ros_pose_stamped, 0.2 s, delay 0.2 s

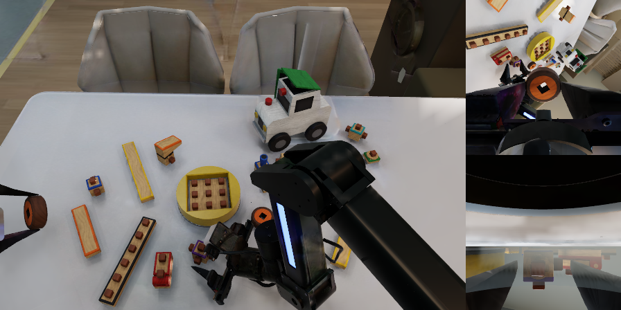R 315 52 18, 43 80 -42, -88 48 0, 61. L 315 307 235, 40 -74 -54, 77 -4 63, 51. Camera 5 27 702, 64 -7 -76, -11 -99 0
right_pose: {position: {x: 0.3148, y: 0.0520, z: 0.0183}, orientation: {x: -0.431, y: 0.724, z: 0.276, w: 0.463}}
right_gripper: {position: 0.0614}
left_pose: {position: {x: 0.3148, y: 0.3068, z: 0.2345}, orientation: {x: 0.720, y: 0.503, z: -0.051, w: 0.475}}
left_gripper: {position: 0.0513}

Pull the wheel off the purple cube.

right_pose: {position: {x: 0.3040, y: 0.0251, z: 0.0297}, orientation: {x: -0.431, y: 0.724, z: 0.276, w: 0.462}}
right_gripper: {position: 0.0630}
left_pose: {position: {x: 0.2986, y: 0.3063, z: 0.1846}, orientation: {x: 0.811, y: 0.459, z: -0.038, w: 0.361}}
left_gripper: {position: 0.0109}
